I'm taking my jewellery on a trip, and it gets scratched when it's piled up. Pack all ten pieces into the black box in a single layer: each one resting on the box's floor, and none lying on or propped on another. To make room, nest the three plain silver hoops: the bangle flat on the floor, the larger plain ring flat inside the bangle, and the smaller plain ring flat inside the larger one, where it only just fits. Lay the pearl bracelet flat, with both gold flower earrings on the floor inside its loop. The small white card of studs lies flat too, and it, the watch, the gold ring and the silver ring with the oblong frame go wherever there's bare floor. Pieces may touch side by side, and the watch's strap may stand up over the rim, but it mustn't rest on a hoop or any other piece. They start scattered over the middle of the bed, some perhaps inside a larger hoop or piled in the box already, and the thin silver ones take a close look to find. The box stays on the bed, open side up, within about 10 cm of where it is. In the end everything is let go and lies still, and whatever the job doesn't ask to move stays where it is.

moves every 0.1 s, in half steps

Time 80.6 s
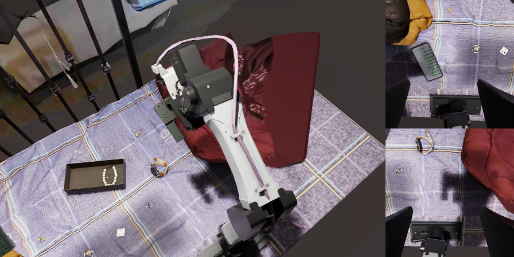C559 R501661348475590537578496562087 L398663270470589536579502561087

L495518506500508500500
L492536514498514499500
L481570528500530500486
L475592539500542500486
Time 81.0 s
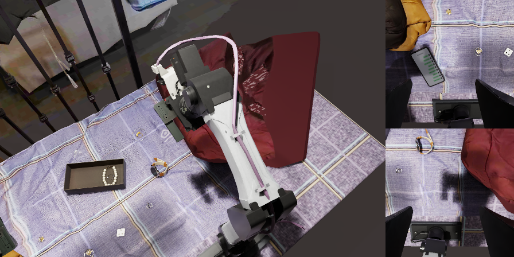C559 R501661348475590537578496562087 L395672273474590536583502556078

L476616545498554499481
L474624548498562499488
L471636551498566496482
L471640551498568496488
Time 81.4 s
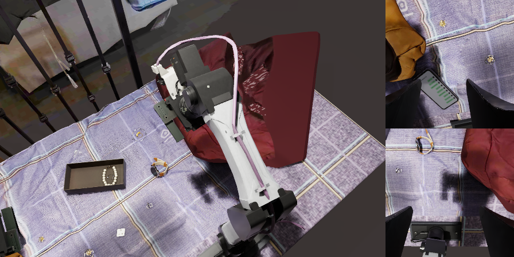C559 R501661348475590537578496562087 L389694281486591540595501531055

L472638554500568497484
L472636554501566498490
L475628549501562498486
L480618543502558497491
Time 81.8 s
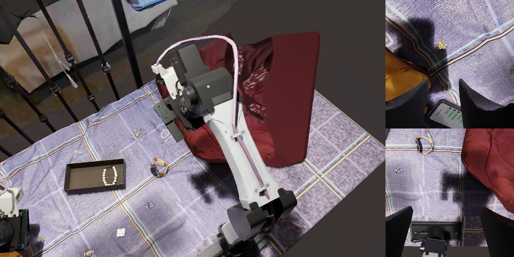C559 R501661348475590537578496562087 L384718288500592539600499501037

L489588532504544498493
L496562522507530500500
L499536514507518500500
L500526513507512500500
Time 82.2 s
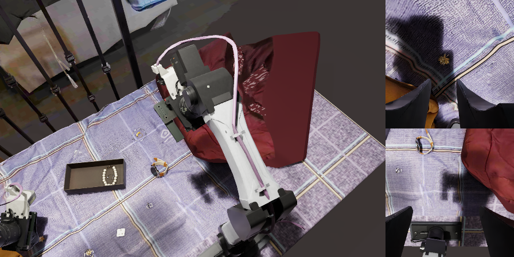C559 R501661348475590537578496562087 L382728290505592539599499488032

L503524510506508499500
L504524508504506498500
L504516508504506498500
L503510510504504498500
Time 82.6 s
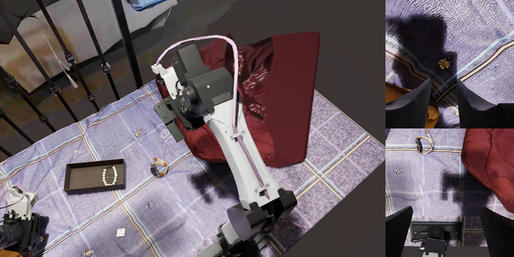C559 R501661348475590537578496562087 L383731290506592539599499487032

L503506510504504498500
L501504508504504498500
L501504508504504498500
L501504508504504498500
L503504510506504499500
L503504510506504499500
L502502507504504498500
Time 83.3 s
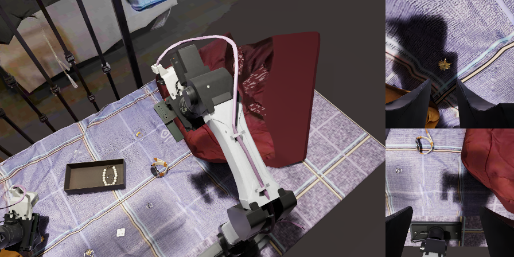C559 R501661348475590537578496562087 L383732290506592539599500486032

L502502507
L502500507
L502500507
L502500507
L502500507
L502500507
L502500507
L501500506
L501500506
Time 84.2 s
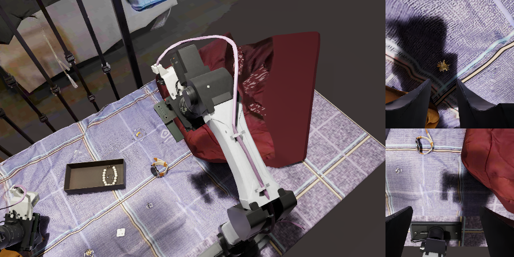C559 R501661348475590537578496562087 L383732291507591540599499485032

L499500504
L499498504
L499498504
L499498504
L498498503
L498498503
hold
L500508507504502498500
L502518511504502495500
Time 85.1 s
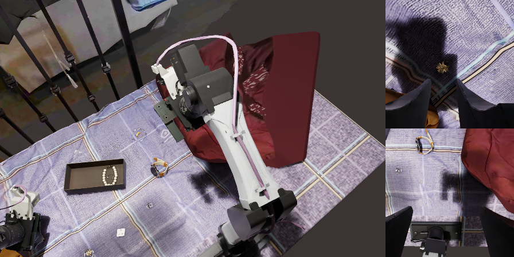C559 R501661348475590537578496562087 L383733291508591541599498485032

L499528512
L497532508
L495528506
L498526503498500499500
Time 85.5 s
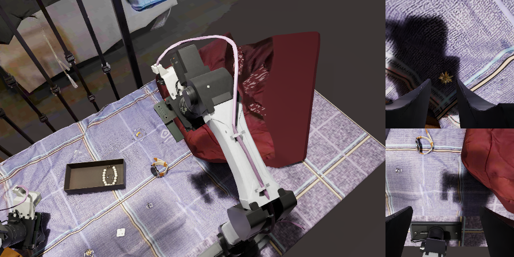C559 R501661348475590537578496562087 L382737293509591541599497484032

L502526497495500496500
L505526496496500495500
L504522495496500495500
L505522496495500496500
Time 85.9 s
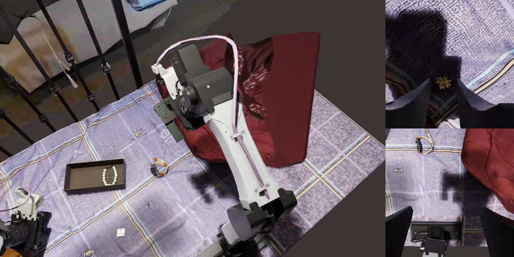C559 R501661348475590537578496562087 L383740293511591540599495484032

L501510498498500499500
L500502500
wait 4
L498504499500500500477
L498504499500500500477
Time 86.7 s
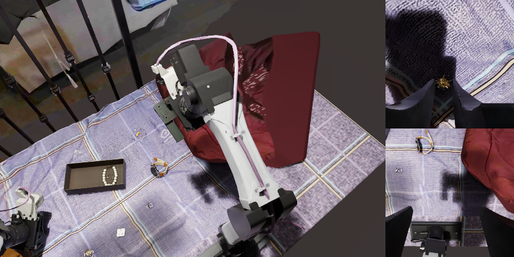C559 R501661348475590537578496562087 L383740293512591540599494484018

L497504500499500502487
L497504500500500503495
L497504500500500503495
L496504499499500502495
L487466508505500506505
L477428518509500512500
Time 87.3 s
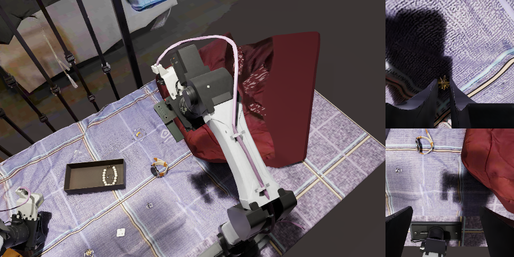C559 R501661348475590537578496562087 L384740292513591539598493484015

L479380524510500513500
L479336532512500517500
L499338567512490517500
L519358604512482517500
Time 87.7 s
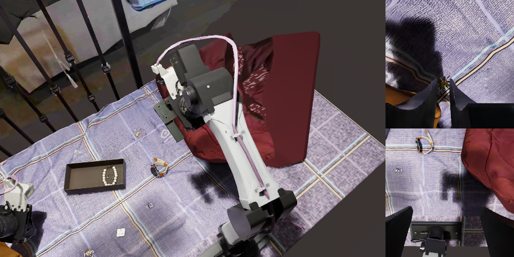C559 R501661348475590537578496562087 L383723298511591540599495485015

L550416633506474512500
L564460638500464507500
L557486643500458507500
L549498647500454507500
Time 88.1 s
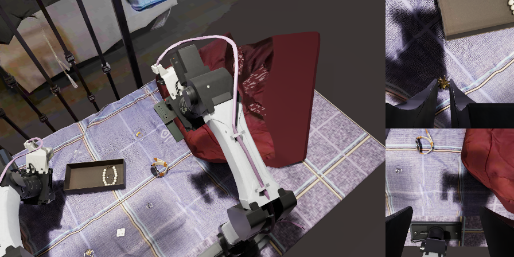C559 R501661348475590537578496562087 L395718322505591541600498493015

L540502640501452508500
L533500635506454512500
L516512595504462511500
L503522560504470511500
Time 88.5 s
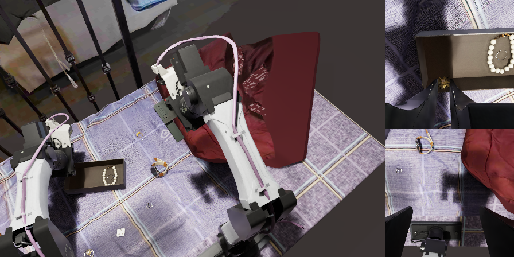C559 R501661348475590537578496562087 L404723341497591540600500508015

L488518529504478508500
L484508515506484509500
L486496509504490508500
L490494503502492507500
